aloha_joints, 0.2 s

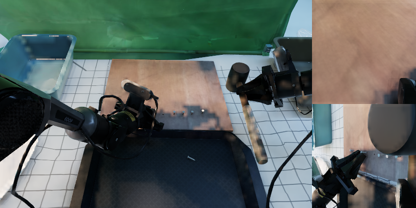R joints -13 112 -68 69 65 -44, 415 -202 124, 29 79 -54, 0 -57 -82, 19. L joints -31 119 -52 0 -31 1, 428 46 32, 73 -43 -53, -52 -86 -2, 6. Camera 0 47 531, 67 -3 -74, -1 -100 3
[-0.540, 2.074, -0.907, -0.004, -0.547, 0.022, 0.06, -0.220, 1.958, -1.193, 1.213, 1.132, -0.776, 0.19]

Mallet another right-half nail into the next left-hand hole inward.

[-0.543, 2.072, -0.906, -0.015, -0.539, 0.022, 0.03, -0.220, 1.958, -1.193, 1.213, 1.132, -0.776, 0.00]
